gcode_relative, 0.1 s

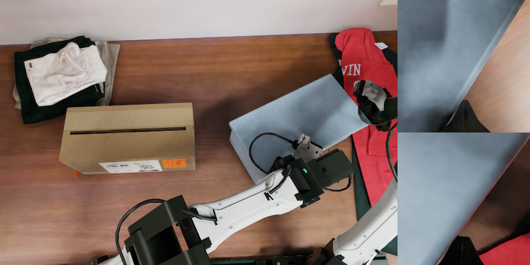R 397 -420 78, 23 53 -81, 88 -48 -6, 0. L 227 -197 102, 34 -19 -92, -54 -84 -2, 0. Camera 71 20 798, 38 1 -93, -4 -100 -2

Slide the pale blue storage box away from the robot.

T1 G91 G1 X-1.8 Y2.3 Z0.1 A-0.1 B-0.5 C-2.0 S0.0
T2 G91 G1 X4.2 Y7.5 Z-0.9 A0.1 B-0.1 C-2.1 S0.0
